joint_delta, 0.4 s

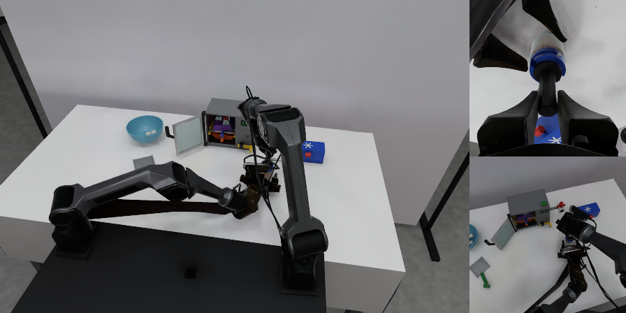R joints 20 128 -92 -23 58 88, 433 -180 115, 21 -28 -94, 80 60 0, 19. L joints -66 171 -122 -74 -55 47, 414 -179 27, 95 -20 -24, 20 98 0, 67. Camera -498 -229 888, 75 13 -65, 18 -98 0

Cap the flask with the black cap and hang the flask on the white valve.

R500500500500500500481 L478462575509462456501
